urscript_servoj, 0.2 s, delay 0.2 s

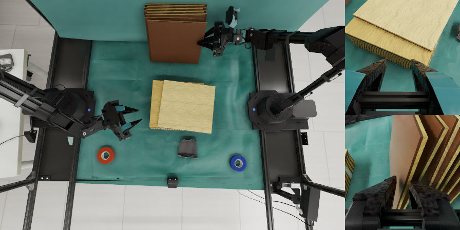R joints -61 11 37 -76 -54 51, 290 -120 132, 7 95 -31, 98 -12 -14, 15. L joints -36 -12 58 -92 -49 54, -48 144 127, 34 -79 -50, -92 -39 -2, 37. Camera -162 16 794, 17 -2 -98, 0 -100 2
servoj([-1.0678, 0.1979, 0.6469, -1.3275, -0.9425, 0.8884]) # right
rq_move(193) # right
servoj([-0.6197, -0.2153, 1.0151, -1.6091, -0.8492, 0.9481]) # left
rq_move(104) # left

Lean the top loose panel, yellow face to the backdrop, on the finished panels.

servoj([-1.0719, 0.1840, 0.6718, -1.3285, -0.9549, 0.9325]) # right
rq_move(196) # right
rq_move(100) # left
